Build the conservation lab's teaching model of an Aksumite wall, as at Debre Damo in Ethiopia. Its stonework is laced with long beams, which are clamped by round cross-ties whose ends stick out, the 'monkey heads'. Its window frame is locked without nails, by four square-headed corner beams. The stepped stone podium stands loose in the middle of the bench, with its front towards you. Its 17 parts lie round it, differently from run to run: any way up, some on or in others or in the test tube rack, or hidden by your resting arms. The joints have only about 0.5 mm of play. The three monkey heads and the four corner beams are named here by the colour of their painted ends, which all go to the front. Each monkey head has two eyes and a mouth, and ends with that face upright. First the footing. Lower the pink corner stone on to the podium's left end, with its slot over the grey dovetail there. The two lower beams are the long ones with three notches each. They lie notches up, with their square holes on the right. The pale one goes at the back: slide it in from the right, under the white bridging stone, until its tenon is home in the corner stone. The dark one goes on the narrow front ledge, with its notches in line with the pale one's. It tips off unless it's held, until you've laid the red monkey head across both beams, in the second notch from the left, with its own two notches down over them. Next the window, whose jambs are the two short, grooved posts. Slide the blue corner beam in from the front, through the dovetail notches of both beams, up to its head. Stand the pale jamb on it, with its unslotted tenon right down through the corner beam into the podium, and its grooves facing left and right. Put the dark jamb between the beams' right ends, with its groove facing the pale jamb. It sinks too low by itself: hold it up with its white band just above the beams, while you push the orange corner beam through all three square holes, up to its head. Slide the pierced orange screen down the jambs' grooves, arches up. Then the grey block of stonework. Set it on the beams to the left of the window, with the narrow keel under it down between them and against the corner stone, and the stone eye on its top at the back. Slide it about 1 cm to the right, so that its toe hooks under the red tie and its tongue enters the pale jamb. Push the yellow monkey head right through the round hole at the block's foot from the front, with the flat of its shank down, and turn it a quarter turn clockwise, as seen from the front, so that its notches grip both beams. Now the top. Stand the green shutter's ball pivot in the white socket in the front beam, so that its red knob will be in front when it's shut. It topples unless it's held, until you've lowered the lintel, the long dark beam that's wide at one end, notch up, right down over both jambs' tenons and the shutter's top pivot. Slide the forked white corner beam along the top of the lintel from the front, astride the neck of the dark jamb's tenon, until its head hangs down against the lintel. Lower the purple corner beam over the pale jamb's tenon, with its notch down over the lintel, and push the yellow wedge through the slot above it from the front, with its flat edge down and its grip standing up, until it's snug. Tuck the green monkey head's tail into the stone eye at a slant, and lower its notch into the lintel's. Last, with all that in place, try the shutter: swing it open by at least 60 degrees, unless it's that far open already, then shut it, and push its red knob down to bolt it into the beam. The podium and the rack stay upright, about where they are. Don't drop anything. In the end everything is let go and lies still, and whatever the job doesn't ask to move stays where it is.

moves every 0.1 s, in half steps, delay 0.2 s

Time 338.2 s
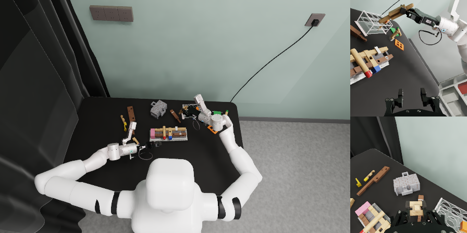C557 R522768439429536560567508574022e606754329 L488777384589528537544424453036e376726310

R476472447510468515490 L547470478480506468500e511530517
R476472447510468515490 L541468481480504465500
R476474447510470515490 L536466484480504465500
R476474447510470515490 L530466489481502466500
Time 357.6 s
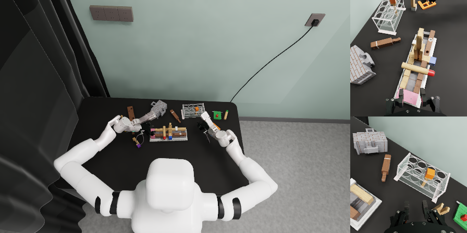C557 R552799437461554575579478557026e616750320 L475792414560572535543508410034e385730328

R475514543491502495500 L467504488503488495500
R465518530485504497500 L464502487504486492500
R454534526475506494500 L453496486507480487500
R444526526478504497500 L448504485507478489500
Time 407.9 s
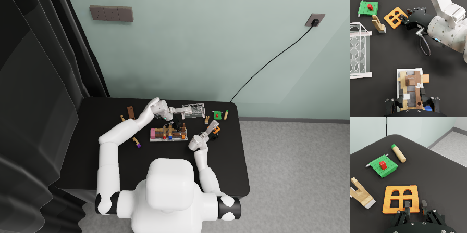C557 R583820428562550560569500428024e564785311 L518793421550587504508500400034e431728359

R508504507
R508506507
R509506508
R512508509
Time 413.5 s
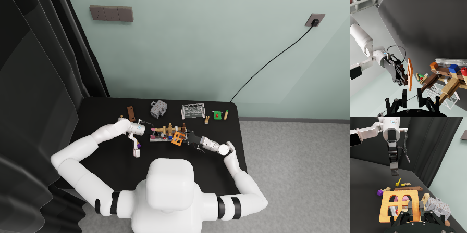C557 R518777398406497533531461587013e611767304 L495772391585552503451576543021e386722332

R469502494510478497490 L498512494
R471502495508478497490 L499506496
R484500500504488499490 L500506497
R487498500504490499490 L500506497
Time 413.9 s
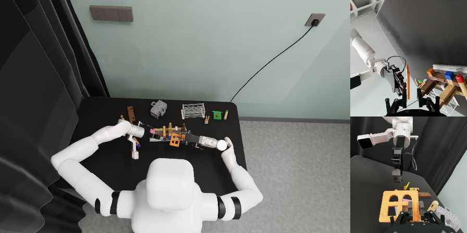C557 R512778397401499517516455588013e606768311 L494776388584554501451575544021e386723332

R485500497504488499490 L500506497
R480498498504488499490
R482500496506488498490
R485500497506488498490
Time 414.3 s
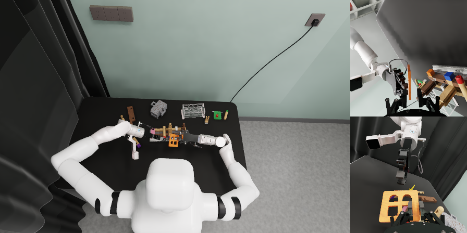C557 R510778396400499509509453588013e603768316 L494777388584554501451575544021e386723332

R486500498504488499490
R490498500503494500490
R494498502
hold
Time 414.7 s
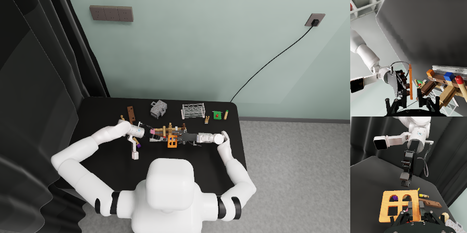C557 R508779395400500502502450587013e601768320 L494777388584554501451575544021e386723332

Re504494505
Re504494505
hold
hold
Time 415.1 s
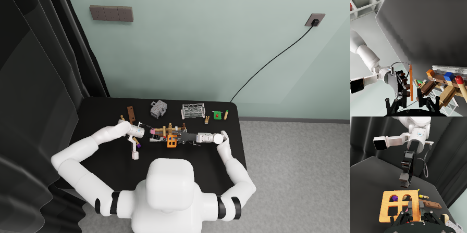C557 R507779395400500502502450586013e601767320 L494777388584554501451575544021e386723332

hold
L513508500
L523516500
L520514500
L517512499
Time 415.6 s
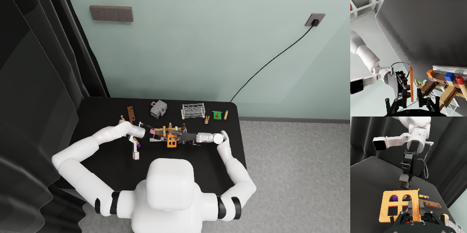C557 R507779395400500502502450586013e601767321 L496778388584554501451575544021e387724333

L517510502
L516510500
L510508500
L508508501
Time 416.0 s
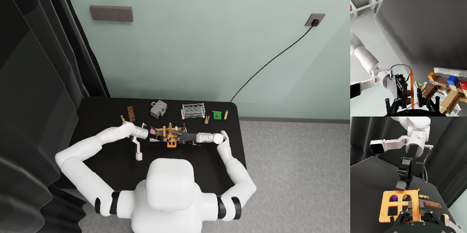C557 R507779395400500502502450586013e601767321 L499780388584554500451575544021e389725335

L511508501
L513508500
L510506500
L503502500498500501479
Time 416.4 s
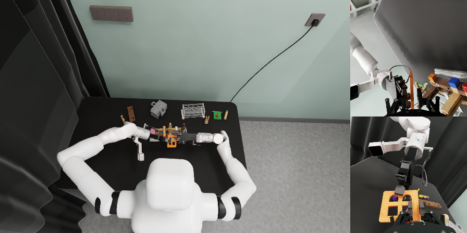C557 R507779395400500502502450586013e601767321 L502782388584554501451575544021e390726336

L498500501498500501479
L498500501500500500489
L498498501500500500495
L498498501500500500495
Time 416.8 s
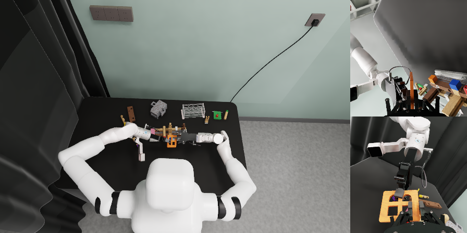C557 R507779395400500502502450586013e601767321 L503783388584555500451575544006e391726337

L498498501500500500495
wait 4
R500500500500500500514
R500500500500500500513
R500500500500500500510
hold
hold
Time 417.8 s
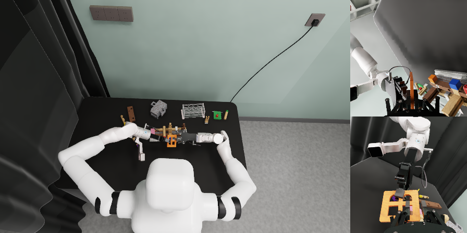C557 R507778395400500502502450586024e601767321 L502783388584555500451575544006e391726337

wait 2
R514500499
R524500499
R528502501
R516502500
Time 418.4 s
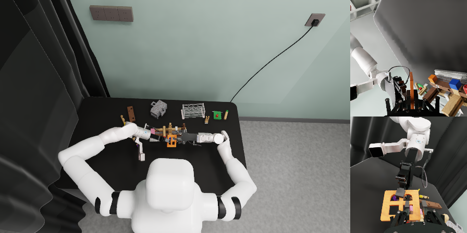C557 R509778395400500502502449586024e602767320 L502783388584555500451575544006e391726337

R514502502e517484505
R516500500e518480506
R517504499
R514502499
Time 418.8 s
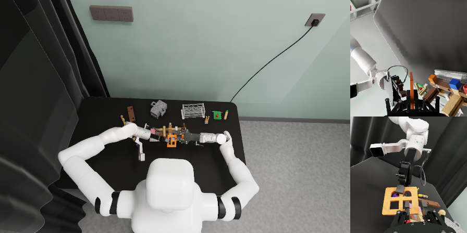C557 R513778395400499502502450586024e604765320 L502783388584555500451575544006e391726337

R514502499
R513502500
R508500501e509488505
Re507488505
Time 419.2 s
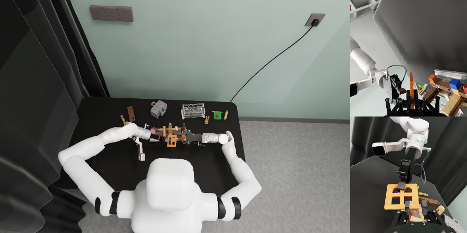C557 R515779395400500502502450586024e606763320 L502783388584555500451575544006e391726337

hold
hold
hold
R510504503494508499505 L508492529502490499495
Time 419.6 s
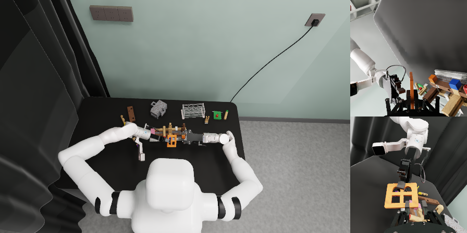C557 R516778395400500502502450586024e608762319 L502783388584555500451575544006e391726337

R521506504489516499506 L515486557503482498495
R528512501488518497500 L519480572503478498495
R519506498493512498500 L513486549502486499495
R517506499492512499500 L510484548503484498495
R521506501489516499500 L510484564502478496495
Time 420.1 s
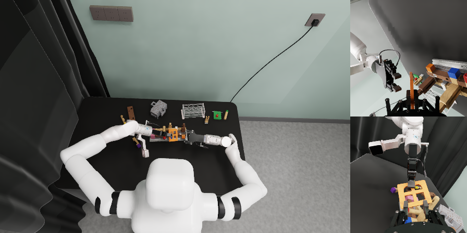C557 R520780396401501513511455589030e612760315 L505780399584553511447576538006e393726339

R528510501488520497500 L513480574500476497495
R517506499492512499500 L509488547502486499495
R518506496492512499500 L507486545502484499495
R524506501489518499500 L504484563500476500495
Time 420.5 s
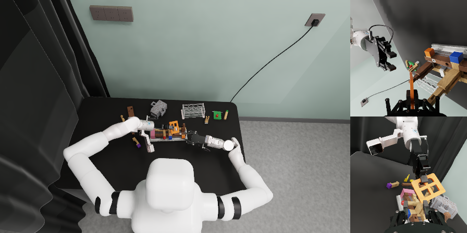C557 R525781397403504524521462590030e616758309 L507777410583552523444577531006e396726342

R528508501488518497500 L508480568499476498495
R528508501485520497500 L504480570499474498495
R532508502483524498500 L501482573497470500495
R526508497489518499500 L502484557497476500495e521510514
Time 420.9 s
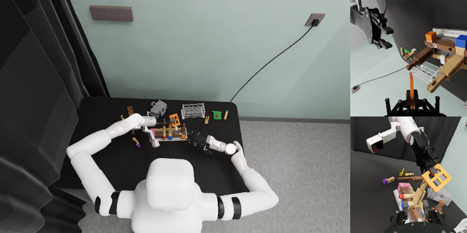C557 R529782398407507535531468589030e620755304 L507774421578552535440577521006e398727344

R529510498488520497500 L499484557494474499495e522512515
R535512503482526496500 L494488566490468497495
R523508497488516497500 L497490545496480498495
R523508497489516499500 L497492541494478499495
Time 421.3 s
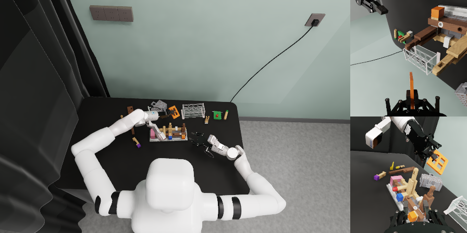C557 R536784399414513550546477586030e624750298 L506771434570553548437578505006e403728347

R534510504483526498500 L488492553487468500495
R540512502480530498500 L489490554484466500495
R538512500480528498500 L488488550484466500495
R540514499482528496500 L488492540484466500495
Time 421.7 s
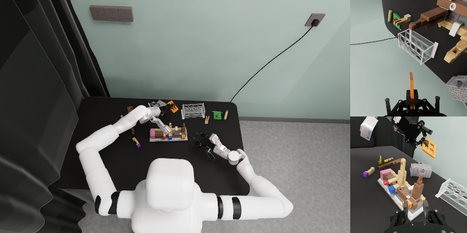C557 R544786401426521564562486577030e628743294 L503770445558558558439577483006e408727351

R540512499482528496500 L489494531482468499495
R538512500479528496500 L490498523479468499495
R540510502479528496500 L489496519479468499495
R537508502482528496500 L495496509479470499495
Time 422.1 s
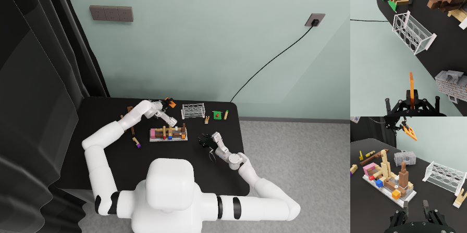C557 R552789401439531573576494565030e631736291 L500770451545565561445574461006e414726354

R537510502482528496500 L497498502479472499495
R519504498489516499500 L501498494476472499495
L500500487475472497495
L506496482473474495495
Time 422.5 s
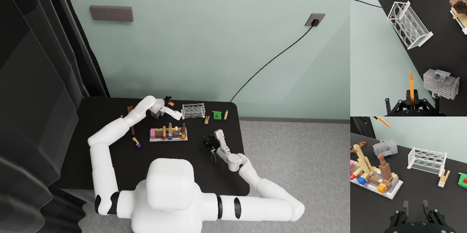C557 R560791402456542579587500549030e632731290 L498771452532575558457565438006e421724357

L509496475472476497495
L515492470473476495495
L518492465472476494495
L522492457471478495495
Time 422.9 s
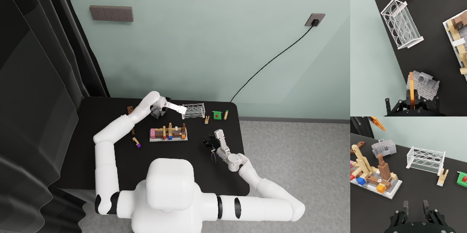C557 R560791402456542579588500548030e632731290 L499771447523586546472551419006e427722359

L525490455471478495495
L530486451469480494495e532460505
L532484450469480494495e531454504
L525480455472480497495
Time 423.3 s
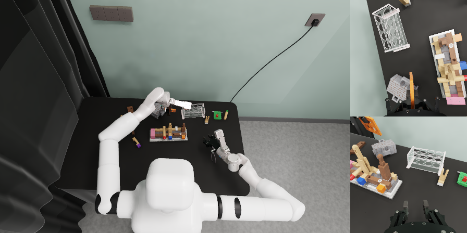C557 R560791402456542579588500548030e632731290 L505770436522594526490529405006e435718361

L530482454473484495495
L526486465481490495495
L522488473486492496495e514472499
L517494476488492497495e512472499
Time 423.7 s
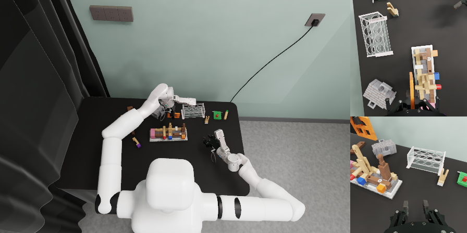C557 R560791402456542579588500548030e632731290 L510767427523597511502511401006e439712361

L511494481490492500495
L510496484492494499495
L512498486492496499495
L507498492e509478498
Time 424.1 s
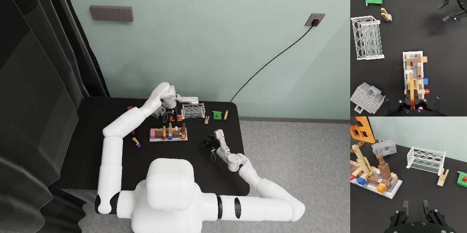C557 R560791402456542579588500548030e632731290 L513766422525597504507503400006e441708361

L502504499e503478498
L497510505
L500516500
L503516498
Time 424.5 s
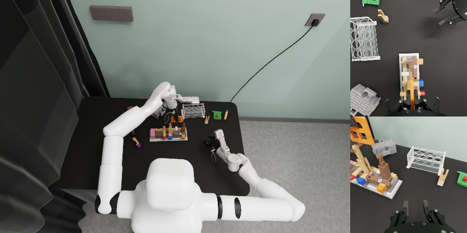C557 R560791402456542579588500548030e632731290 L514767421525597502508500400006e442706361

L502514496e502488499
L500506497e500484497
L494500505
hold
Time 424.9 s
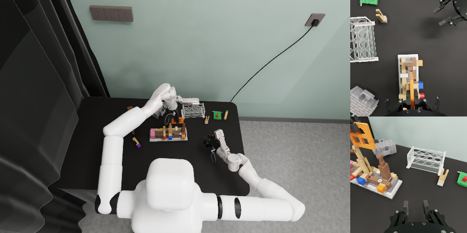C557 R560791402456542579588500548030e632731290 L514769420526597502508499400006e442706361

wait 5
L503500500500500500509
L503502500
L503506500
L500508500
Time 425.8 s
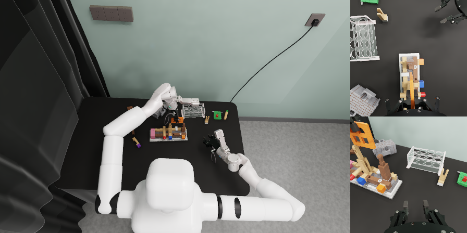C557 R560791402456542579588500548030e632731290 L514769421525597502508500400006e443705361

L502510499e506488498
L502512499e506486498
L495508504
L497508500
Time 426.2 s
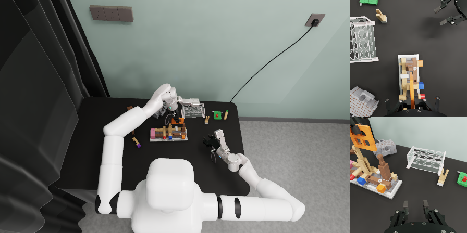C557 R560791402456542579588500548030e632731290 L515771420526597502508500400006e443704361

L500508500
L500510497
L500512497
L500514497
